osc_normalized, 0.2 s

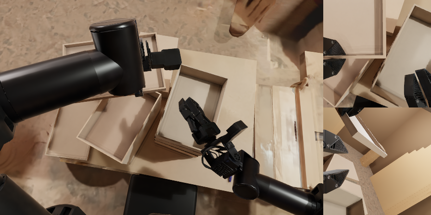R 454 3 417, 77 62 -13, 44 -67 -59, 31. L 446 170 467, 0 0 -100, -95 -32 0, 6. Camera 215 49 1096, 28 5 -96, 18 -98 0

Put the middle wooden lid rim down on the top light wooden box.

[-0.064, 0.224, 0.049, 0.328, 0.261, 0.067, 0.39, 0.000, 0.000, 0.000, 0.000, 0.000, 0.000, 1.00]
